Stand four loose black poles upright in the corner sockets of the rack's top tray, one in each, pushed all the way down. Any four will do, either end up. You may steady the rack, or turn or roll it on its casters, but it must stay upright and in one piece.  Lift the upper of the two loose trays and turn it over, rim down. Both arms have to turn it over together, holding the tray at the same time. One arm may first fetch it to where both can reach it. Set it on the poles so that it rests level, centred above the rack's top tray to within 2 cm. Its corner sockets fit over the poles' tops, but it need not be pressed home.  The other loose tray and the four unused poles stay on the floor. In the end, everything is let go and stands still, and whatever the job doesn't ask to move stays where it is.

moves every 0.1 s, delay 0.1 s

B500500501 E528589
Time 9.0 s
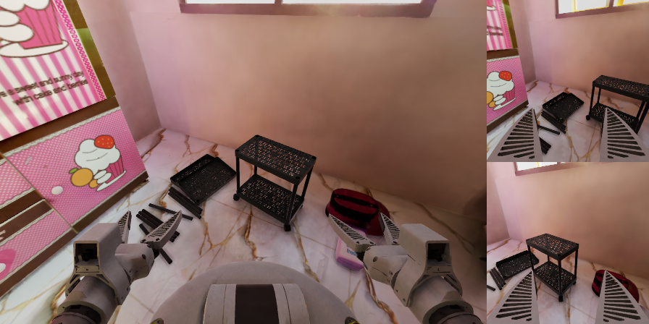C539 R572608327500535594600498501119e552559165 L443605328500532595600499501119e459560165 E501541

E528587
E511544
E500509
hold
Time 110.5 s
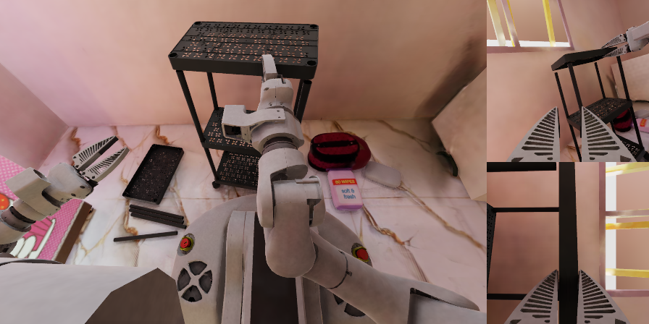C555 R510566364498500600502400500035e564604231 L408601338566495575573527437039e383555226 E505556

hold
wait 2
R500502500
R500503500
R500503500
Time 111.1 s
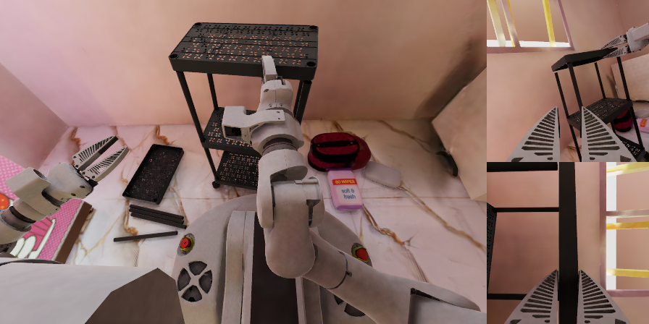C555 R510567364498500600502400501035e564604231 L408600338566495575573528437039e383555226 E505556

R500503500
R500503500
R500503500
R500502500
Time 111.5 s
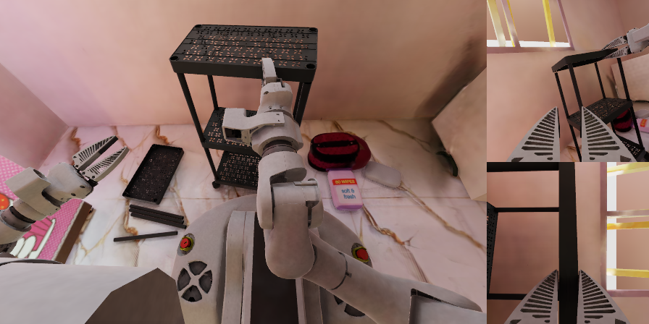C555 R510568364498501600502400501035e565604231 L408600338566495575573528437039e383555226 E505556

R500502500
R500503500
R500504500
R500505500
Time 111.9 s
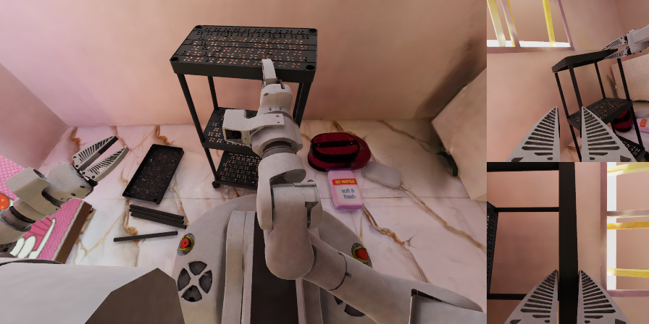C555 R510569364498500600502400500035e565604230 L408600338566495575573528437039e383555226 E505556

R500506500
R500505500
R500504500
R500504500
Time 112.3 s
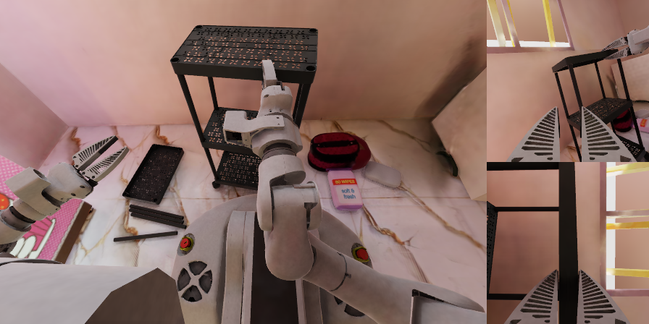C555 R510569364498499600501400499035e566604230 L408600338566495575573528437039e383555226 E505556

R500504500
R499504500
R499504500
R499504500
R499504500
R499504500
R500503500
R500502500
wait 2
R500495500498500501490
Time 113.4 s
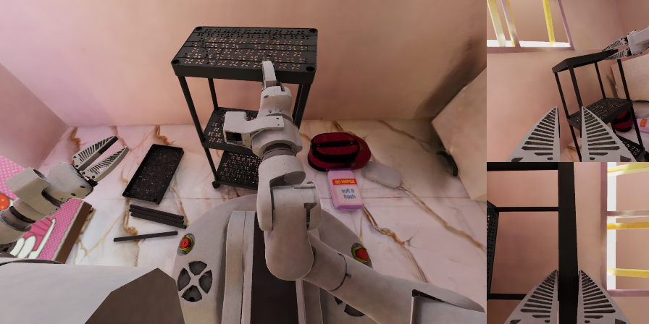C555 R510570364498500600501400500035e565604230 L408600338566495575573528437039e383555226 E505556

R500489500497500502490
R501482500
R501479500
R503485501
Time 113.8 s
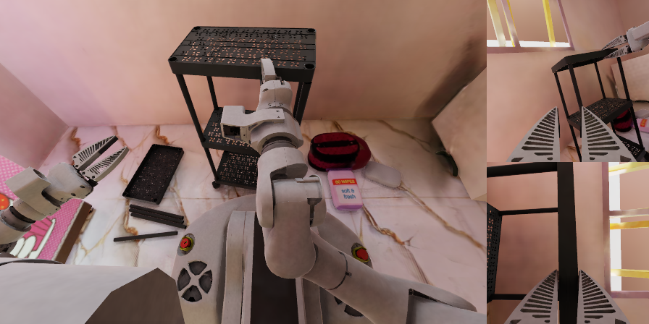C555 R509567364497504600504400505035e563604231 L408600338566495575573528437039e383555226 E505556

R503493502
R503495502
R504495502
R504494501
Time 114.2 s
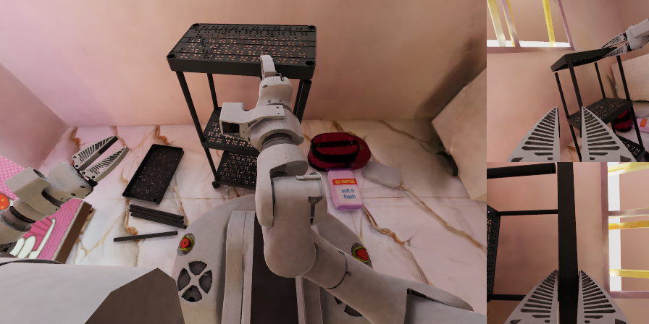C555 R509566364497504600504400504035e562604231 L408600338566495575573528437039e383555226 E505556

R504494501
R503493501
R503493501
R503494502
R503494502
R503493501
R503493501
R503493501
R503493501
R503493501
R504495502
R503499502500501501490
R502502501
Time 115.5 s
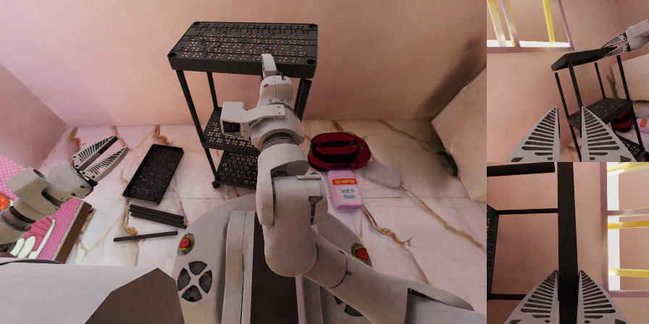C555 R509566364498503600504400503035e562604231 L408600338566495575573528437039e383555226 E505556

R501504500
R501505500
R500505500
R499504500
